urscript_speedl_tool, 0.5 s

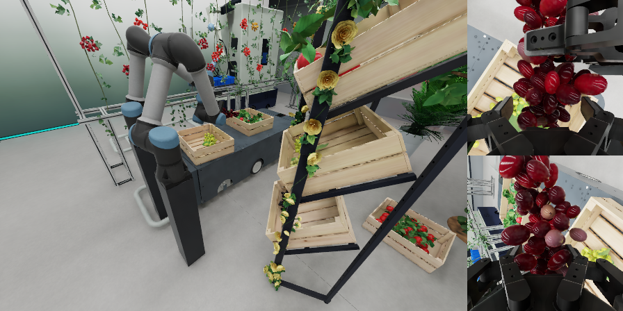R -100 446 1272, 32 61 72, -24 79 -57, 57. L -158 454 1304, 12 96 -24, -38 -18 -91, 85. Camera 835, 1 55 83, 100 -1 0

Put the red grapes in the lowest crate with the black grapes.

speedl(in_tool([0.000, 0.000, 0.000, 0.00, 0.00, 0.00]), a=5) # right
rq_move(204) # right
speedl(in_tool([-0.012, -0.002, -0.172, 0.00, 0.00, 0.00]), a=5) # left
rq_move(0) # left
